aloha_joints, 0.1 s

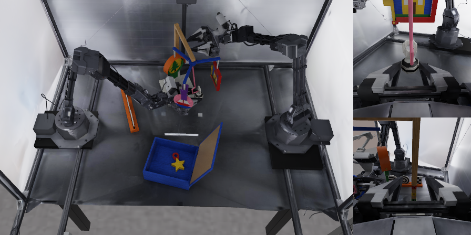R joints -57 24 7 97 78 -125, 297 -32 262, -33 94 1, 94 33 4, 50. L joints 7 21 34 -14 -47 9, 110 -65 147, 32 -94 -15, -95 -32 0, 35. Camera -742 4 1206, 57 1 -82, 3 -100 0
[0.122, 0.358, 0.592, -0.252, -0.829, 0.155, 0.62, -0.994, 0.411, 0.128, 1.700, 1.361, -2.177, 0.87]

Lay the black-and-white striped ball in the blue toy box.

[0.121, 0.367, 0.593, -0.251, -0.841, 0.155, 0.47, -0.994, 0.411, 0.128, 1.700, 1.361, -2.177, 0.89]
